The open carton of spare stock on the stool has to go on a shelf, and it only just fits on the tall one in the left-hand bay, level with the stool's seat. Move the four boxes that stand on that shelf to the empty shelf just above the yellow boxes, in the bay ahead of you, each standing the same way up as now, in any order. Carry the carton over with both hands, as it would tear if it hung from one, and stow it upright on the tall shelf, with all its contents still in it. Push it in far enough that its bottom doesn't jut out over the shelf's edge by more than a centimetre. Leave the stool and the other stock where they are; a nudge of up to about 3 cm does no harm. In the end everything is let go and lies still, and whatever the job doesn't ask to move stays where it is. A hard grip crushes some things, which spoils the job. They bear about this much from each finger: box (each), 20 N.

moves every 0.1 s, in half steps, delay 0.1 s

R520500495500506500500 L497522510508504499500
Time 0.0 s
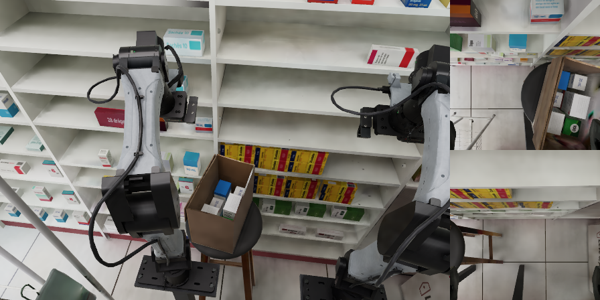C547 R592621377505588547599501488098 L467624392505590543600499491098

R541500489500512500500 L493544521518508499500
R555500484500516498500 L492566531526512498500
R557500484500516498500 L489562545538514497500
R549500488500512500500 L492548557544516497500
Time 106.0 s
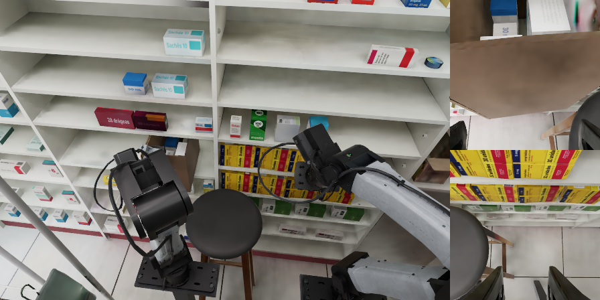C547 R555656371508582557599498489033 L448687399510566575599500487082

hold
L505500512506494498500
L508500525514486497500
L509500537518480499500
L502498548522476498500
L492492555522478498500
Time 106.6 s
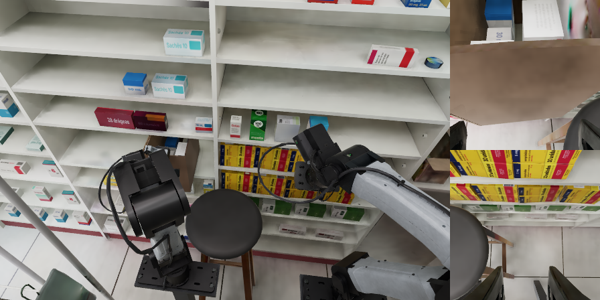C547 R555656371508582557599498489033 L452688402507562578600499491082

L484486559522482500500
L482482561520488501500
L487482563520494503500
L489476569522496502500
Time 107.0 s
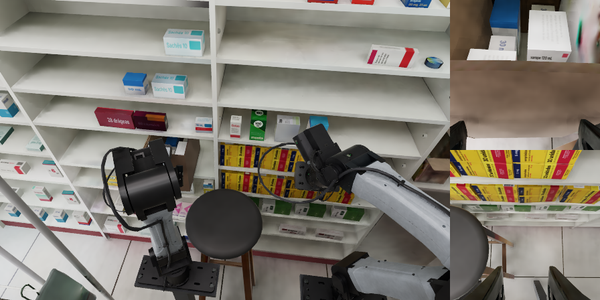C547 R555656371508582557599498489033 L452691407504559581600498497082

L487470575524498504500
L487468575526498504500
L489468575526498504500
L490468559522498504500
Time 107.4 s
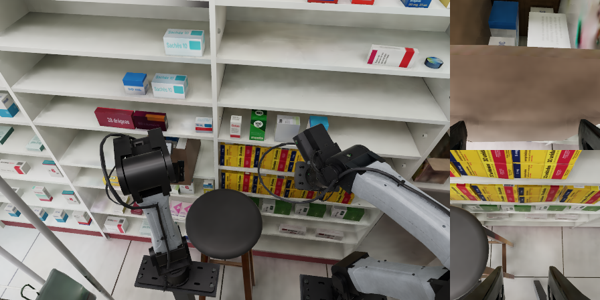C547 R555656371508582557599498489033 L452691415505554584600498496082

L490468557520498505500
L490470553520500505500
L490474555520500503500
L491476545516500503500
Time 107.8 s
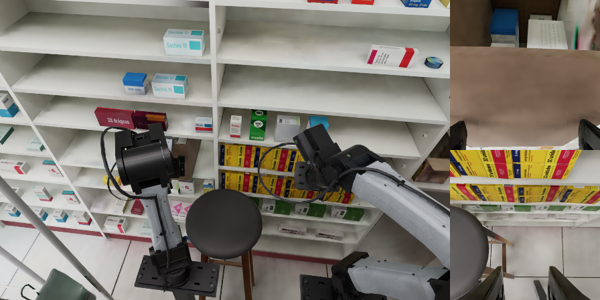C547 R555656371508582557599498489033 L452690420505550586600498496082

L493476541514500503500
L493478539514500503500
L493480541514500503500
L495482540514500503500
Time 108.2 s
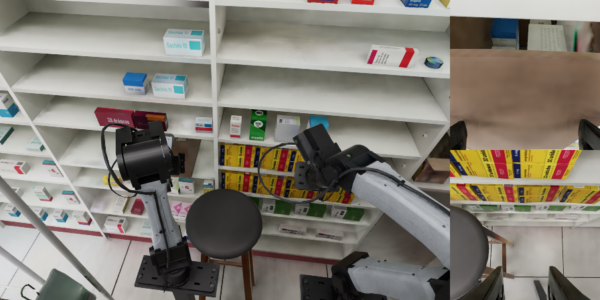C547 R555656371508582557599498489033 L452690422505549587600498495082

L495482540514500503500
L494482534514500501500
L494482529512498501500
L494482525510498501500
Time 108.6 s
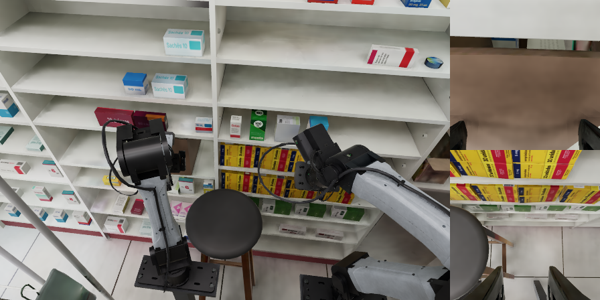C547 R555656371508582557599498489033 L452689425505547588600498495082

L494484523510498501500
L494484523510498503500
L494484523510500503500
L493484519508500503500
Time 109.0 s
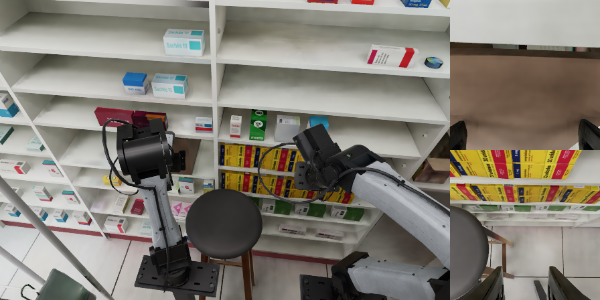C547 R555656371508582557599498489033 L453689426505545589600498495082

L493488513506500502500
L493488513506500502500
L491478493500500502500
L490468475494500502500
L491460457488500503500
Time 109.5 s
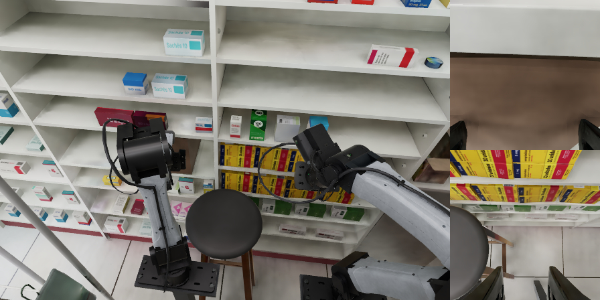C547 R555656371508582557599498489033 L452688426505545589600499495082

L490468443482500503500
L493498432474500500500
L499530436470502496500
L505542437469504494500
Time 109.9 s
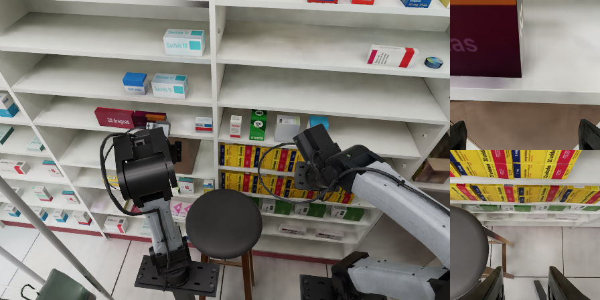C547 R555656371508582557599498489033 L450676423502543590600502497082

L506540441472504496500
L506530445476504496500
L504522450480504497500
L504522452480504497500
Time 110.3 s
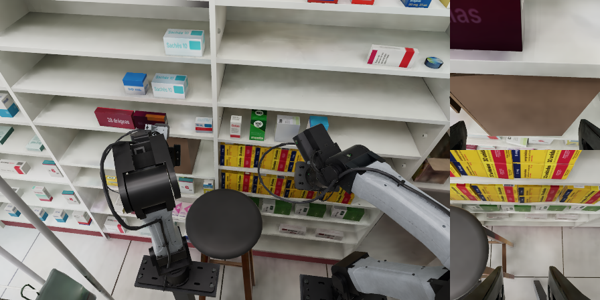C547 R555656371508582557599498489033 L450676418502550587600501497082

L505524454480504497500
L507522455482504497500
L505522460484504497500
L506522466486504497500
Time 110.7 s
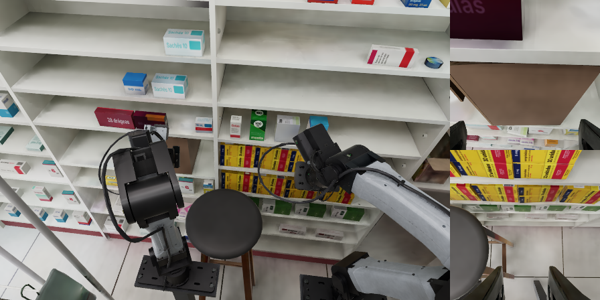C547 R555656371508582557599498489033 L450676415502553585600502496082

L506524471488502495500
L506522473488502495500
L506520475490502497500
L504520476490502497500
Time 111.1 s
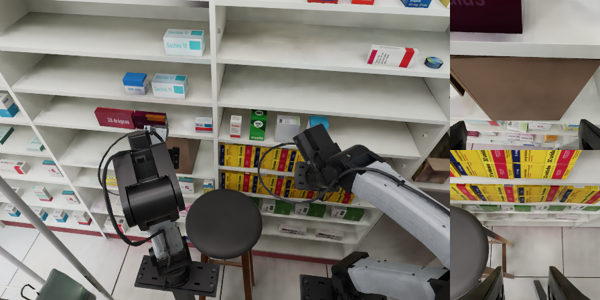C547 R555656371508582557599498489033 L450677414503555584600501496082

L505516480492502497500
L505514484494502498500
L505510492
L502504496
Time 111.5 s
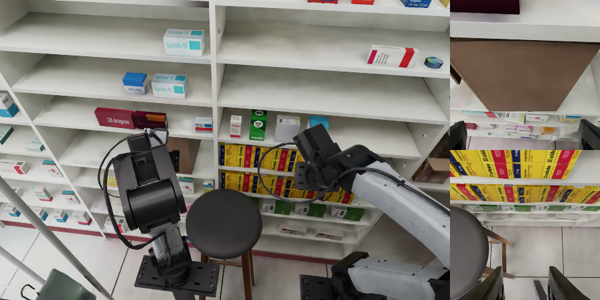C547 R555656371508582557599498489033 L450678412504557582600500496082

hold
hold
hold
hold
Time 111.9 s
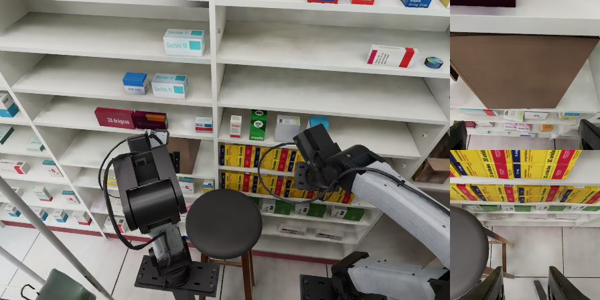C547 R555656371508582557599498489033 L450679411504558581600500495082

hold
hold
hold
hold
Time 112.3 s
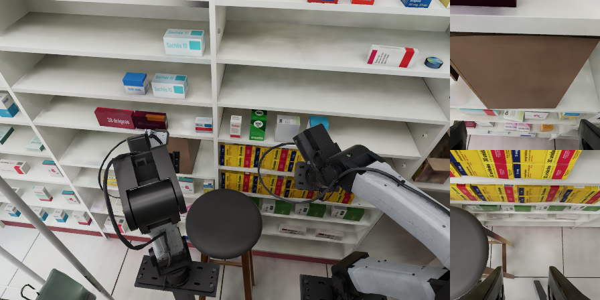C547 R555656371508582557599498489033 L450679411504558581600500495082

hold
hold
hold
hold
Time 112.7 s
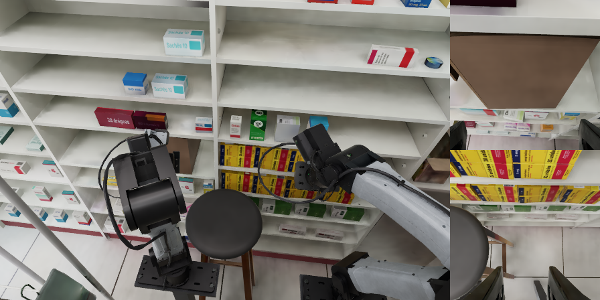C547 R555656371508582557599498489033 L450679411504558581600500495082

hold
hold
hold
hold
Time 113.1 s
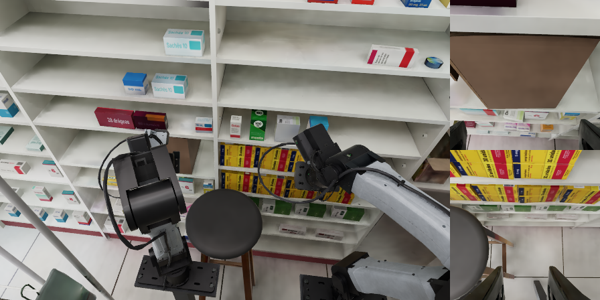C547 R555656371508582557599498489033 L450679411504558581600500495082

done
